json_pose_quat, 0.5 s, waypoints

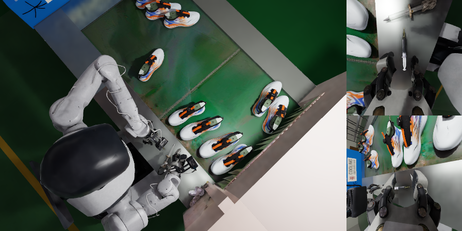R 326 -141 144, 66 48 -58, 4 -79 -61, 43. L 232 11 94, 11 -35 -93, -96 -28 0, 41. Camera 285 -123 1382, 10 15 -98, 84 -54 0
{"right": {"position": [0.326, -0.141, 0.144], "rotation": [0.309, -0.884, 0.094, -0.338], "gripper": 0.043}, "left": {"position": [0.232, 0.011, 0.094], "rotation": [0.111, 0.786, -0.589, 0.152], "gripper": 0.041}}

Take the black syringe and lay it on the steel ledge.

{"right": {"gripper": 0.044}, "left": {"position": [0.232, 0.011, 0.101], "rotation": [0.111, 0.785, -0.589, 0.153], "gripper": 0.042}}
